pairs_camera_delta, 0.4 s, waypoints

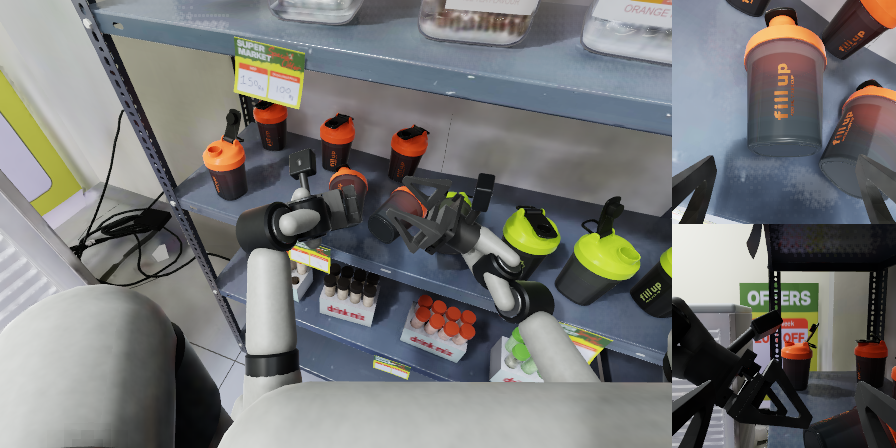R 110 -44 553, -85 -52 2, 41 -64 65, 89. L -5 -30 649, 33 -15 93, 91 -21 -36, 89. Base. Camera 532, 1 -70 -72

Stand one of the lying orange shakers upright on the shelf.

R: position x=+0 y=+0 z=+0 rotation rx=+0.1 ry=+0.0 rz=+0.0 grip=+1 | L: position x=+1 y=+2 z=+11 grip=+1 | base forward=+0 left=+0 turn_left=+0.0
